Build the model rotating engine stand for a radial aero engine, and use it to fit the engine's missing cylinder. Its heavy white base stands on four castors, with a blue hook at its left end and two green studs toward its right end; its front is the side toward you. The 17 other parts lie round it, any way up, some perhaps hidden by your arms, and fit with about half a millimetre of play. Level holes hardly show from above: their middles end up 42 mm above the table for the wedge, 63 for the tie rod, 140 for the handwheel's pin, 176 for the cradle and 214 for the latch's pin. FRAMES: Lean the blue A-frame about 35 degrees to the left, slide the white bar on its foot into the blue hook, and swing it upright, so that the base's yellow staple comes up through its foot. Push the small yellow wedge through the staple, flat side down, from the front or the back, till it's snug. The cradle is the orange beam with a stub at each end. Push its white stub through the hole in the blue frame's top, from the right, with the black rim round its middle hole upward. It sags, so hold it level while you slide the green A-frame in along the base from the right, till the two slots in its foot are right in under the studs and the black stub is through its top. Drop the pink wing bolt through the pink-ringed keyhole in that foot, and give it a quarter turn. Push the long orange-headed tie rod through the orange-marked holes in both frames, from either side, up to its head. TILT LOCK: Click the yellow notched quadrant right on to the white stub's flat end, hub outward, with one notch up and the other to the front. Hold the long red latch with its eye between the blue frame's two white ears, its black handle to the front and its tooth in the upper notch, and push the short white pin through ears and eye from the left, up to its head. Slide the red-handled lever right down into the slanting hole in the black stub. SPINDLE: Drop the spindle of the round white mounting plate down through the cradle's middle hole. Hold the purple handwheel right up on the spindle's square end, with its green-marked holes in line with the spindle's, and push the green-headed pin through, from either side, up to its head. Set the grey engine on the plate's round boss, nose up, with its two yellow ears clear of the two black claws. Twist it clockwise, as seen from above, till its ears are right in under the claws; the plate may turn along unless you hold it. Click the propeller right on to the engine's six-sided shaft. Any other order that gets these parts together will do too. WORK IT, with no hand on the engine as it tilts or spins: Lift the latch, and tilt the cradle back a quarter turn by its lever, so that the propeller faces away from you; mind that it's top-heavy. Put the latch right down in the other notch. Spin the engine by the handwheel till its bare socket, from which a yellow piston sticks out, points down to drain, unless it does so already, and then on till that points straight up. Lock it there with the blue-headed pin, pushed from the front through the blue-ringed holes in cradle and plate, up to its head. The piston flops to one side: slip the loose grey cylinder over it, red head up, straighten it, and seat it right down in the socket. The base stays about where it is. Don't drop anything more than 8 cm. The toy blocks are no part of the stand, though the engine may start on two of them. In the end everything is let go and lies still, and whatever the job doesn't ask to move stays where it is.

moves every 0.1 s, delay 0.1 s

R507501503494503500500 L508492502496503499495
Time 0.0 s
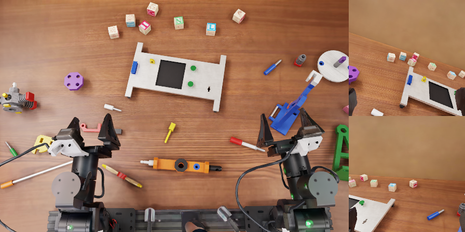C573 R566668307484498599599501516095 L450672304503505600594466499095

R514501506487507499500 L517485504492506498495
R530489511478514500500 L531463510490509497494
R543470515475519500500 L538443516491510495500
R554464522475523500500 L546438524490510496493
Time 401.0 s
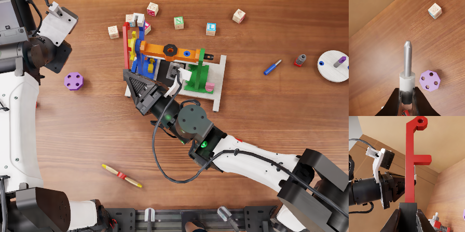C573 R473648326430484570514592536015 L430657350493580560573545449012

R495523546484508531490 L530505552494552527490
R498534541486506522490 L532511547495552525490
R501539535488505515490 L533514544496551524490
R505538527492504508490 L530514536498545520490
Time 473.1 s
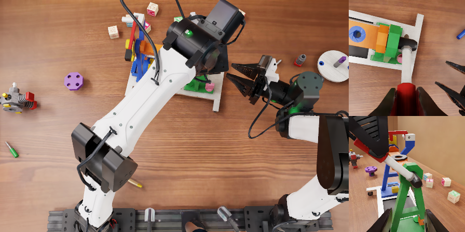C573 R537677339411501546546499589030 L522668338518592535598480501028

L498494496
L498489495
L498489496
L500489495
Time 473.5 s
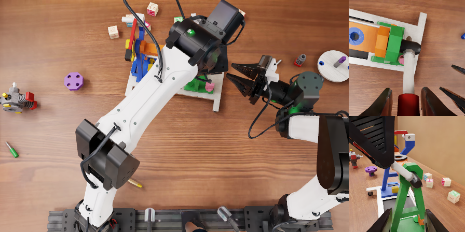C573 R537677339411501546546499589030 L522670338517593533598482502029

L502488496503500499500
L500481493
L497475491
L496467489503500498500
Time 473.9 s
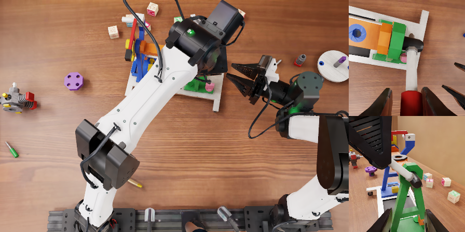C573 R537677339411501546546499589030 L521670336515594532599483502029

L498460490504500497500
L499461492505500496500
L501466494505500496500
L502476495504500497500
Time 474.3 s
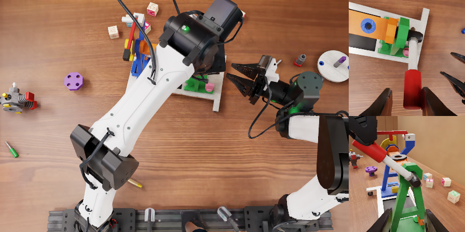C573 R537677339411501546546499589030 L519662334516593532598482502029

L503482496504500498500
L504487496503500498500
L504488496503500498500
L504488497503500498500
L504488496503500498500
L503488497503500498500
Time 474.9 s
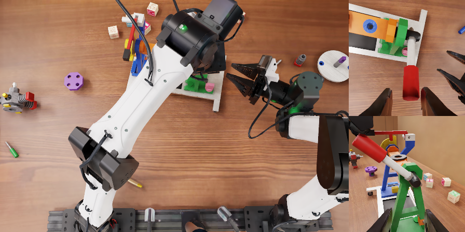C573 R537677339411501546546499589030 L519660334517593533598482501029

L501490498
L500493500
L499498501
hold
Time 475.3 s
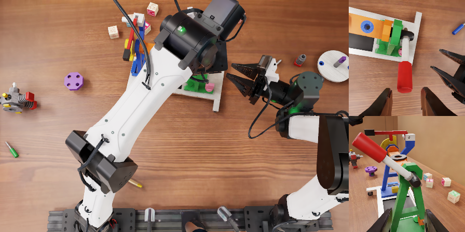C573 R537677339411501546546499589030 L520657333519592535598480500029

hold
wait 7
R513501505497503500500 L490494501500499500500
R525503511495506500500 L481486502501498500500
R539503531492513500500 L460479509504497499500
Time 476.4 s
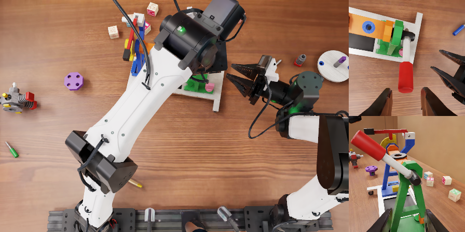C573 R539679340412504548548504588030 L519657332518592535598481501029

R549500549492518499500 L442473518508495498500
R554501561490522497500 L425475519511494499500
R559506565488525495500 L421482515511495500500
R563508565488526493500 L420491506509496503500
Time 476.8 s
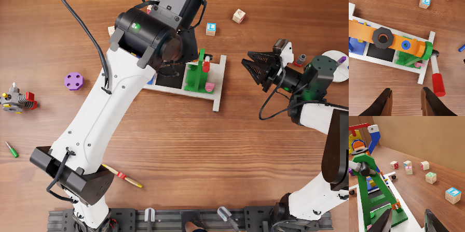C573 R555682358424517563565522573030 L493647338515586549597477510029

R567508563488527491500 L421496501509497504500
R572510557486528489500 L423501494509497505500
R576511551484528488500 L424504488509497506500
R581511541482528485500 L426508480509497508500
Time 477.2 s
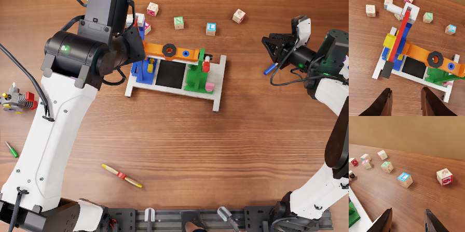C573 R572687373441536573581530550030 L469645336507580560596479517029

R584512533480527484500 L428512476509497509500
R587510520479526482505 L433518470508497510500
R589509510477525480505 L436522467508496511500
R587507493474523480500 L442527466507496513500
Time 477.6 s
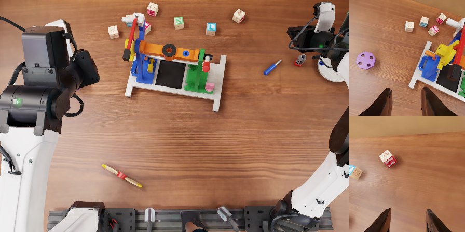C573 R598693378469568566595529514035 L441650324490569572595486527029

R586504482473521479500 L447530467506496513500
R580501470473517479500 L457532475503497512500
R575499463473515480500 L465533483501499511500
R564500462476511483500 L478528496499501507500
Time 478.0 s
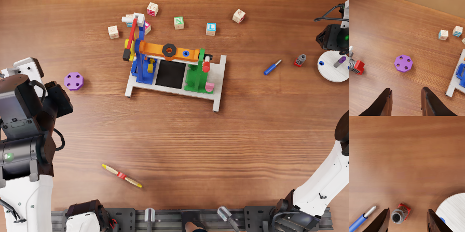C573 R616694369489589544598517492035 L426657316475561576594495535029

R555501465479508485500 L487524503497503504500
R541506475485505488500 L495514506498504502500
R531510485490503490500 L498511505497504501500
R520508492495502493500 L500509504497503500500
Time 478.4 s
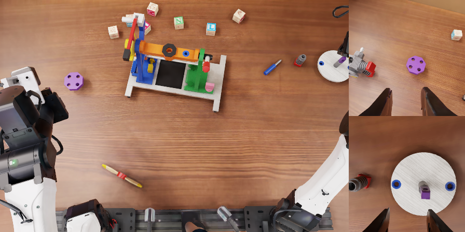C573 R628695360501596528598504483035 L423661316473560576594499534029

R514504494497501496500 L499508503497503499500
R511501496498501497500 L499508503497502499500
R510501497 L500508504498502499500
R510501497 L500506503
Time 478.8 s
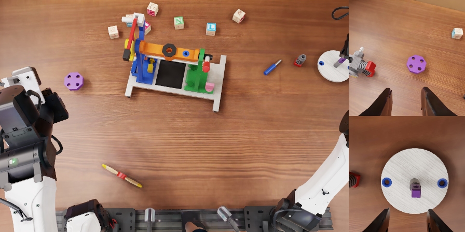C573 R629696360503597526598502483035 L423662316474561575594499534029

R509500497 L500503501
R508500497 L500502500
R506500498
R503500500
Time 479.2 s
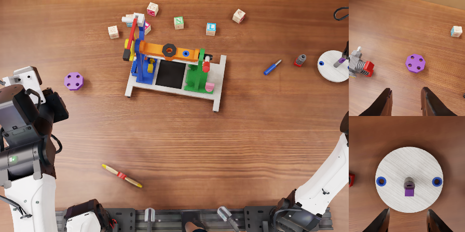C573 R632696359505597525598500482035 L423663316475561575595499532029

hold
hold
hold
hold
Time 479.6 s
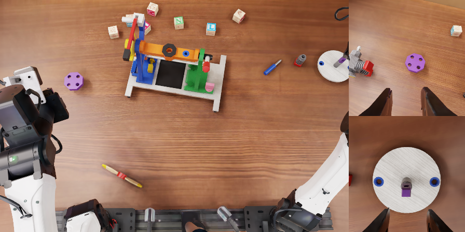C573 R632696359505597525598500482035 L423663316475561575595499532029

R498508504501499501500
R497515507
R496519508
R494523505499498502496
R493523502499499502500
R493522501499499502500
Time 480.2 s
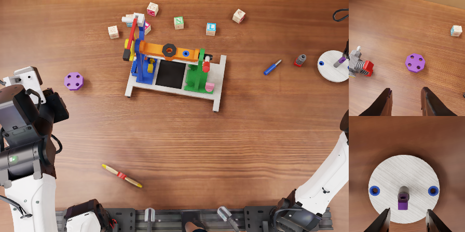C573 R633700362506596527598499482032 L423663316475561575595499532029

R493520500498499503500
R493515500498499503500
R493515501
R494513502
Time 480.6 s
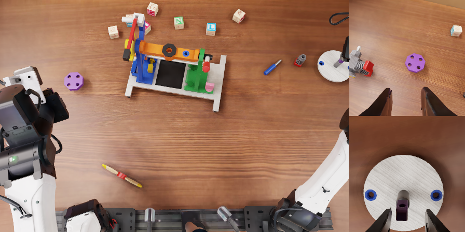C573 R633704362505597525598499482032 L423663316475561575595499532029

R494513503
R494513502
R493512500
R492510499
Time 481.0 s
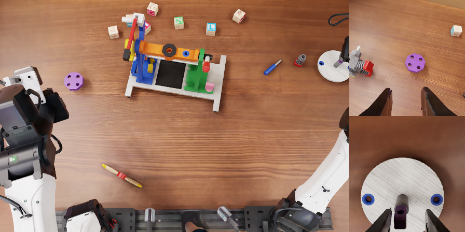C573 R634705363506596526598499482032 L423663316475561575595499532029

R493509500
R493509499
R492509499
R493507499
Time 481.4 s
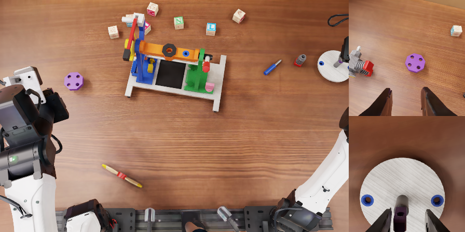C573 R633707362505597525598499482032 L423663316475561575595499532029

R494503501
R495501502
R495501502
R496500501
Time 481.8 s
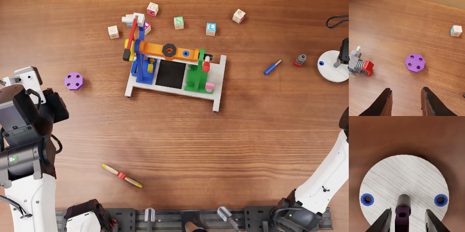C573 R632708362504597525598500483032 L423663316475561575595499532029

R498499501
hold
hold
hold
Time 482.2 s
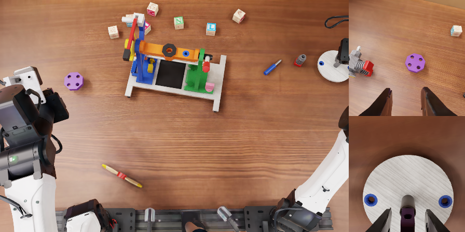C573 R632708362504597525599501483032 L423663316475561575595499532029

R500499500500500500469
R500499500500500500469
R500499500500500500490
R500499500500500499490
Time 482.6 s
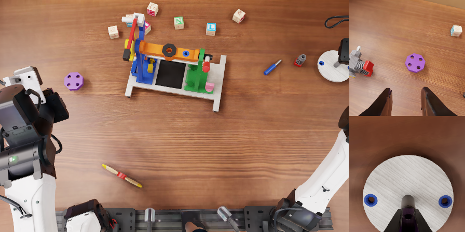C573 R631707361503597524599501483011 L423663316475561575595499532029

R500499500500500499490
R500488500
R500477499
R501470501
R505467506504501498490
R505474506504501498490
R504483505503500498490
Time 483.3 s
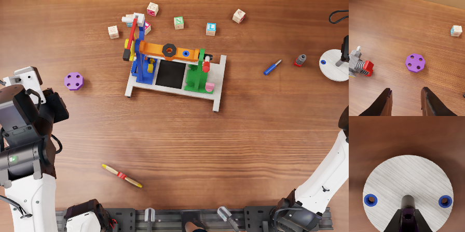C573 R631702361503597523599501483011 L423663316475561575595499532029

R503487504
R503489504
R503489503
R503489503
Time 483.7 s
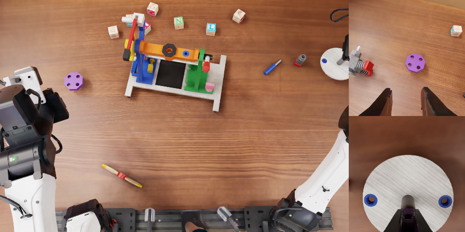C573 R631701361503597524599501483011 L423663316475561575595499532029

R503491503
R502493502
R502496501
R501498499
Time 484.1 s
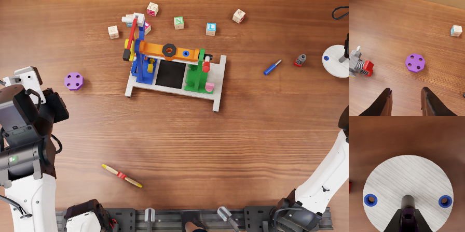C573 R632699362504597525599501483011 L423663316475561575595499532029

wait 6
R495488500501499499490
R490477500502497499490
R475458505506493497490
R463438513511489495490
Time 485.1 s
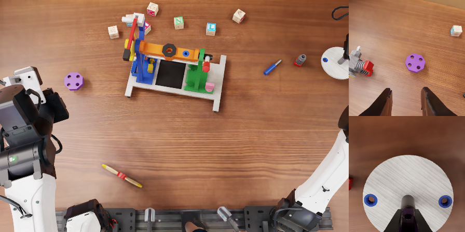C573 R629698361502597523599501484011 L423663316475561575595499532029

R450425516516485494490
R444426515517483494490
R440434510516482496490
R438445507514482497490
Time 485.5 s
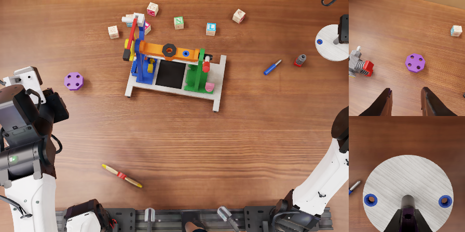C573 R610671367504590543600495502011 L423663316475561575595499532029

R436453503514481498490
R434455500514480498490
R432456495515480498490
R431456493516479498490
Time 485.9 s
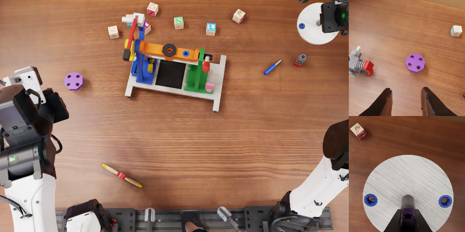C573 R592657368498583556598490519011 L423663316475561575595499532029

R430460488516479498490
R430463486516478499490
R429469482517478499490
R429473481517477499490
